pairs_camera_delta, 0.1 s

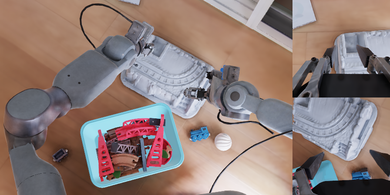R 175 -9 1368, -28 -3 96, 95 14 28, 101. L 1 -197 1397, 27 -24 93, 83 54 -10, 47. Camera 1445, 0 -24 -97

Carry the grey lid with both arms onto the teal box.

R: position x=-1 y=-2 z=+1 rotation rx=-0.6 ry=+0.0 rz=+1.5 grip=+1 | L: position x=+2 y=-2 z=+7 rotation rx=-1.4 ry=+0.3 rz=-1.7 grip=-1
